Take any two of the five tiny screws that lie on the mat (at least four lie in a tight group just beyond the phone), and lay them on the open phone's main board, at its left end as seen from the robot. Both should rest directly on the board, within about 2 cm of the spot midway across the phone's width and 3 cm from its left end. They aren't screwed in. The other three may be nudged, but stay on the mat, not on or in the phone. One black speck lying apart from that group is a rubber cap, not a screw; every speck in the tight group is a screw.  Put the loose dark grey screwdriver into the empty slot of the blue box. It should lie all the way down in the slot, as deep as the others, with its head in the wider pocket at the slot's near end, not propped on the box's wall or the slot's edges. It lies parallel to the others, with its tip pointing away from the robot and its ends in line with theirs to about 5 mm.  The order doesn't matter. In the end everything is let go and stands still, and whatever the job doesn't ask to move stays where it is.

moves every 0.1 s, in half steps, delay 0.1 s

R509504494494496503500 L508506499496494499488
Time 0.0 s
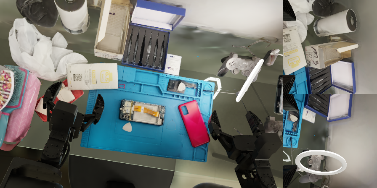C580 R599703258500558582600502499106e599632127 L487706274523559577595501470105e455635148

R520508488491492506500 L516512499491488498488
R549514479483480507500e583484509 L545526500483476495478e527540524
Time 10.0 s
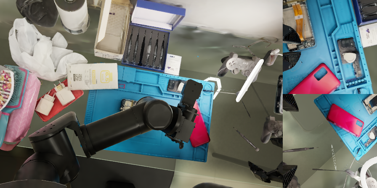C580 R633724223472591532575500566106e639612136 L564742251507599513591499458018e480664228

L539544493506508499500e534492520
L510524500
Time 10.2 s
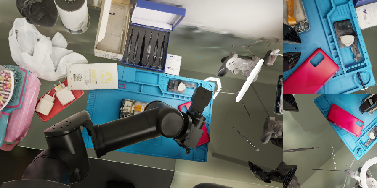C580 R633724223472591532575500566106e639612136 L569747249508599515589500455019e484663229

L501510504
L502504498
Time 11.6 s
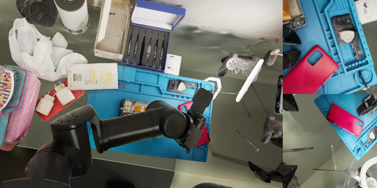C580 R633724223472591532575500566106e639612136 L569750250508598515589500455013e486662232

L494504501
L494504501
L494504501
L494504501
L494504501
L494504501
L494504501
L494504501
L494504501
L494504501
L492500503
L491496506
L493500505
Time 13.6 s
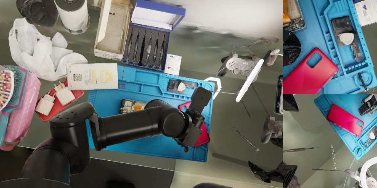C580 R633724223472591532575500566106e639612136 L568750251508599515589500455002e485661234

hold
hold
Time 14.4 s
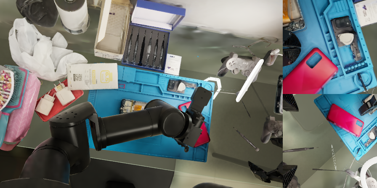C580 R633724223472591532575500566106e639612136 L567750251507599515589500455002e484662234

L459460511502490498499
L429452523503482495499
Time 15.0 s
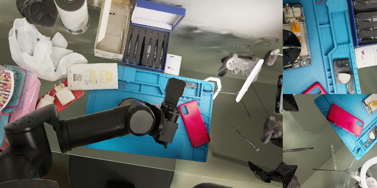C580 R633724223472591532575500566106e639612136 L539742259505598521597501475002e456660229

L405518525506480497499
L424530520504484497499
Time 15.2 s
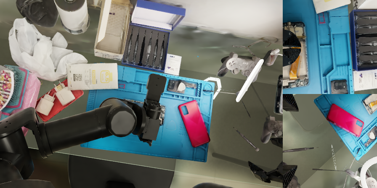C580 R633724223472591532575500566106e639612136 L531744262504597523598501480002e450658228

L461524509502490498499
L484514503
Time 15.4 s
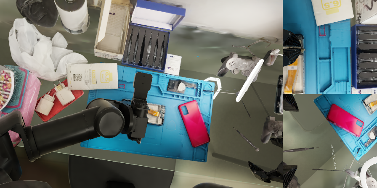C580 R633724223472591532575500566106e639612136 L525746263504597524599500484002e447657226

L502504500
hold
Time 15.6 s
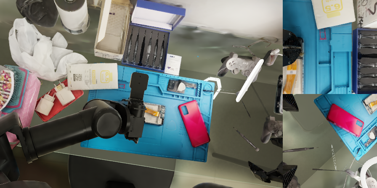C580 R633724223472591532575500566106e639612136 L525747263504597524599500484002e446657226

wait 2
R499502504495500497495 L502500500500500500514
R499504506491500496495 L502500500500500500507
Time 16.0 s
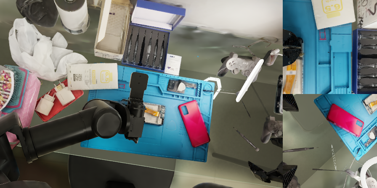C580 R634725222473591530575501566105e640612137 L525747263504597524599500484003e446657226

R493508520486498490486 L502500500500500500505
R492514524477498486488
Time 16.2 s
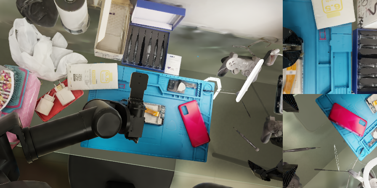C580 R634726223477594525576502565101e643613141 L526747263504597524599500484008e446657226

R486514533473494485482 L498486498
R486516537470494483487 L493470497
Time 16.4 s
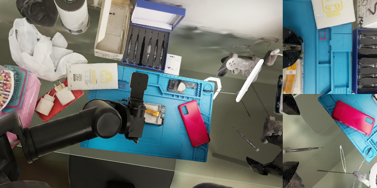C580 R633728225482597514575505566090e648616149 L525746263504597524599500485008e446657226

R490516536473490485482 L466448490510500498500
R492514536477488486487 L438434483520500496500
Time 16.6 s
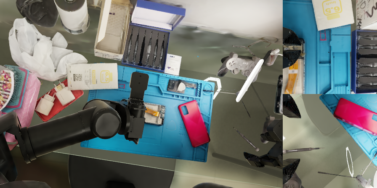C580 R632730228489599501573508568078e654621164 L521739262505596529599500485008e439654224

R499516531477488488482 L417444468524500496500
R499516529480486489488 L412456465526502495500
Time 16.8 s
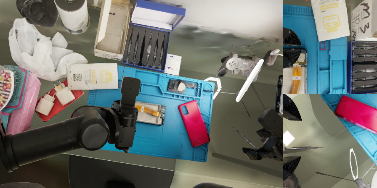C580 R632732229492599493571511569071e656623172 L515735262506593537599500485008e432650220

R509520527482478493483 L432476464516502497500
R510526521484470499488 L456490469508500499500
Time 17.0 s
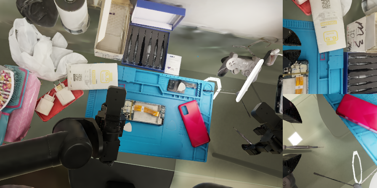C580 R632734231495599486566514573062e656625180 L506732258507590543599500485008e425644216

R520524511500474510482 L483494487e484486479
R522518498514482522487 L494500489e495498485
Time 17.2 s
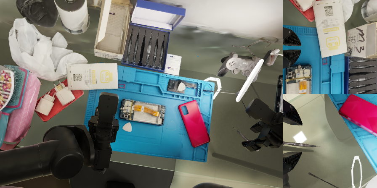C580 R633736233490599487556517581050e659621182 L504732257507589545599500485008e422642214

R532512484520496523485
R529512480522506520490
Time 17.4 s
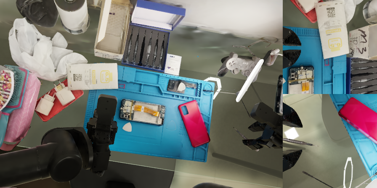C580 R634737233483598493554515583044e661616181 L504732256507589545599500485008e422642213

R525514479524510518494
R522516478526512518500
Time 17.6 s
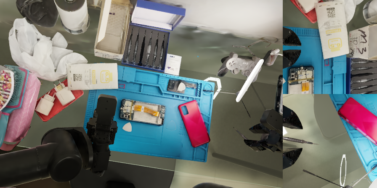C580 R636738233476597504556511582039e663608180 L504732256507589545599500485008e422642213

R520520476525518516500
R520526474525522512500
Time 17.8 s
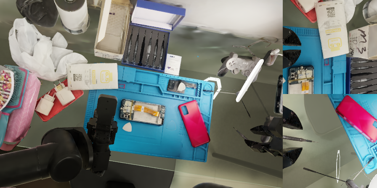C580 R637739233470594516560506580039e664605180 L504731256507589545599500485008e422642213

R512528477518518507500
R507530480511512504500
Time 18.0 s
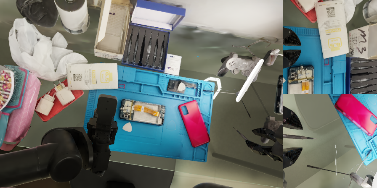C580 R639742231469592525565502576039e663606178 L504731256507589545599500485008e422642213

R503518493507506503500
R504506497
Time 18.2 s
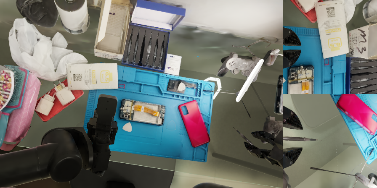C580 R639744229468591528567501574039e662608175 L504731256507589545599500485008e422642213

R503500504
hold
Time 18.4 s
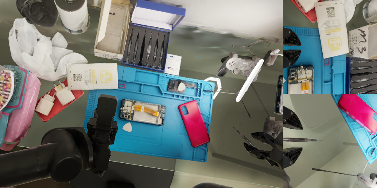C580 R639744229468591528567500574039e662608174 L504731256507589545599500485008e422642213

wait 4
R500506502500500500494
R498512502500500500494
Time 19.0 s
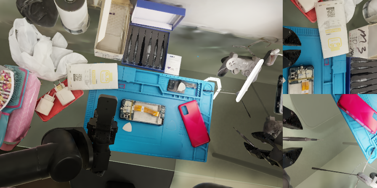C580 R639745230468591528567500574038e662609174 L504731256507589545599500485008e422642213

R498522502500502500491
R498528502500502500493
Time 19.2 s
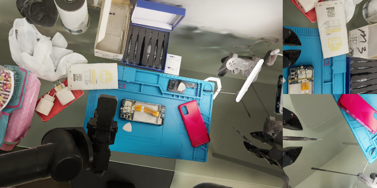C580 R639747230468591528567500574033e660612172 L504731256507589545599500485008e422642213

R500522502500502500493
R501512504
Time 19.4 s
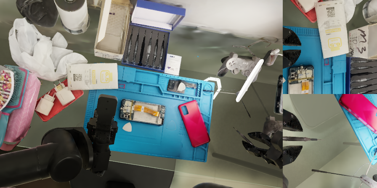C580 R639749230469591529568500574028e659615171 L504731256507589545599500485008e422642213

R502506502500500500472
R500502498500500500473
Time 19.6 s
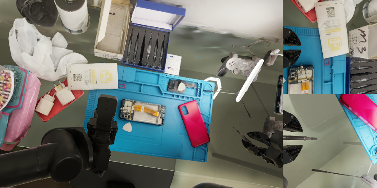C580 R639750231469591529568500574018e659616170 L504731256507589545599500485008e422642213

R500500498500500500482
R500500498500500500491
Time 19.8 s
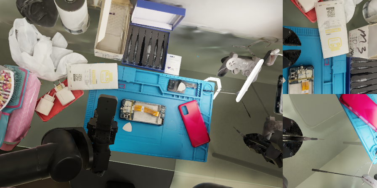C580 R639750231469591529568500574009e659616170 L504731256507589545599500485008e422642213

R500500498500500500491
R500500498500500500491
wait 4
R496486501498504500491
R492472503496506503491
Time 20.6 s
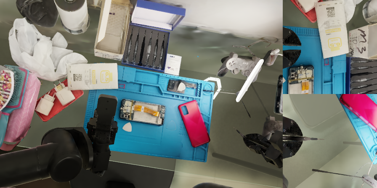C580 R638748230469591529569501572009e660614171 L504731256507589545599500485008e422642213

R475454517491516508491
R460444524488528512491
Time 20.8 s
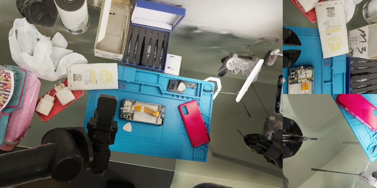C580 R637745231469591528574505568009e661610174 L504731256507589545599500485008e422642213

R441442533487536517491
R435448532483542519491
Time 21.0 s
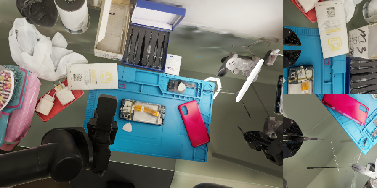C580 R632739235467590528582512556009e663605178 L504731256507589545599500485008e422642213

R422448541484548521491
R417448548483550519491
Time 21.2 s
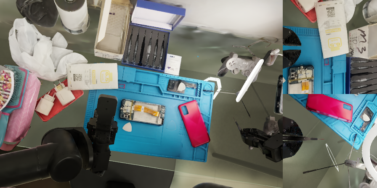C580 R625734239466589529590522538009e664602182 L504731256507589545599500485008e422642213

R408452555485552519491
R405452570489552518491
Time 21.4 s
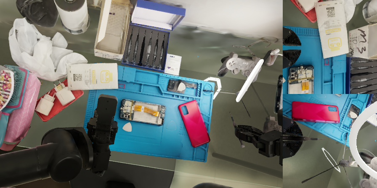C580 R616730242467590528594529518009e663605179 L504731256507589545599500485008e422642213

R399454583493550518491
R402458587494546513491
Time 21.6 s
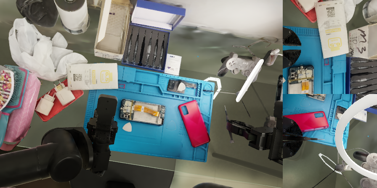C580 R607726249468590531594534498009e660615174 L504731256507589545599500485008e422642213

R399468583494542509491
R398474586493536507491
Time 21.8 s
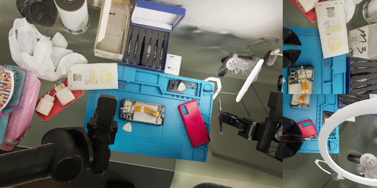C580 R598724256471590532591536482009e654626173 L504731257507589545599500485008e422642213

R396480588495528505491
R399486592494524501491
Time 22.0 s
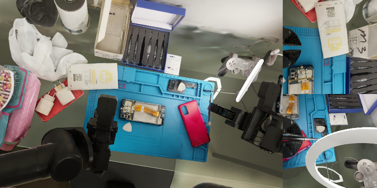C580 R586722266475591532588535468009e644642178 L504731256507589545599500485008e422642213

R399496594493518497491
R400500596495512495491
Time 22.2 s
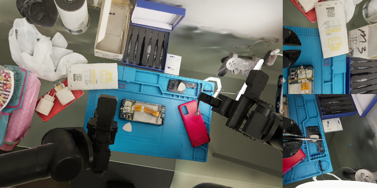C580 R579722272478593531587533463009e637649183 L504731257507589545599500485008e422642213

R403508595496506491491
R407512594498500488491
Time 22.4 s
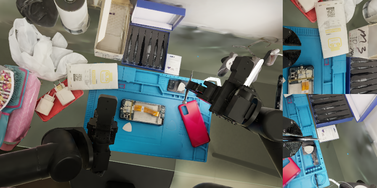C580 R570723281482594529587529459009e627657193 L504731256507589545599500485008e422642213

R410520596501494486491
R412524595505490483491
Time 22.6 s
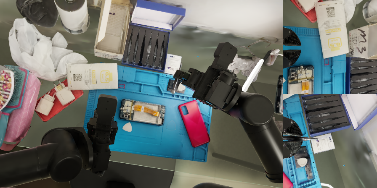C580 R561726291487595529589524461009e617660203 L504731256507589545599500485008e422642213

R413532591511482482491
R415536591515478481491
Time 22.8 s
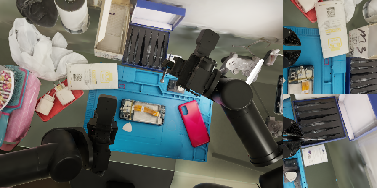C580 R552729300492594532592520467009e608660213 L504731257507589545599500485008e422642213

R427544578517476483491e446476583
R435548569520476486491e456474571
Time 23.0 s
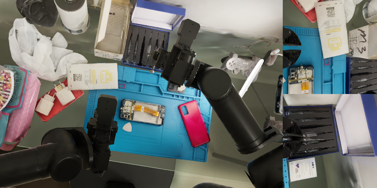C580 R542735310494592539596516478009e601658223 L504731257507589545599500485008e422642213

R467544543514484489491
R483534519507492495491
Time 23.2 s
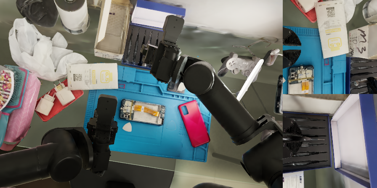C580 R539738313494590542597514483009e599657226 L504731257507589545599500485008e422642213

R496516509
R499504504
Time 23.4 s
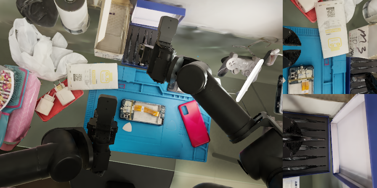C580 R539741313495590543598513484009e597657227 L504731257507589545599500485008e422642213

R499496504
R499498504
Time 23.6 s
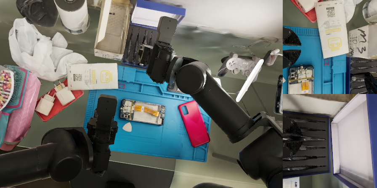C580 R539741314495590543598513484009e597657227 L504731257507589545599500485008e422642213

R499498504
R499498504
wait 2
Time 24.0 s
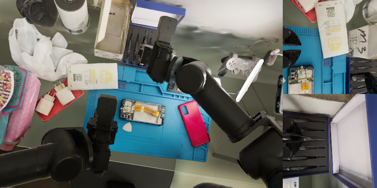C580 R539740314495590544598513484009e597657227 L504731257507589545599500485008e422642213

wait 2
R500504500
R498508502500498500491
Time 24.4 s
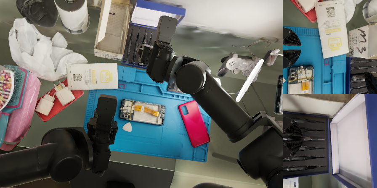C580 R539741314495590544598513484009e597656227 L504731257507589545599500485008e422642213

R498514502
R498516502500496500491
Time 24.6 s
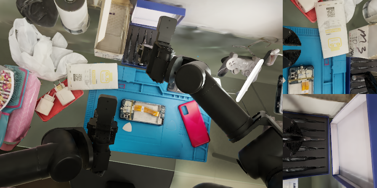C580 R539742315495590544598513485009e597656228 L504731257507589545599500485008e422642213

R500514500e506492513
R502508500e509490515
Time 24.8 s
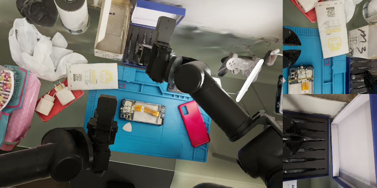C580 R538743314493590543598514486009e597656229 L504731257507589545599500485008e422642213

R504504501
hold
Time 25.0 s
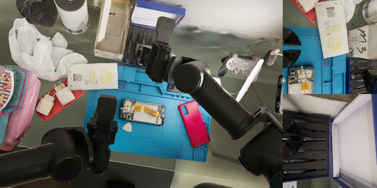C580 R538744315494590544598514486009e597655230 L504731257507589545599500485008e422642213

hold
hold
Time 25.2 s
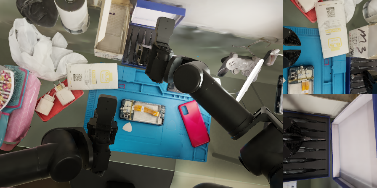C580 R538744314494590544598514486009e597655230 L504731257507589545599500485008e422642213

hold
R502500500500500500514
R502500500500500500508
R500500500500500500506
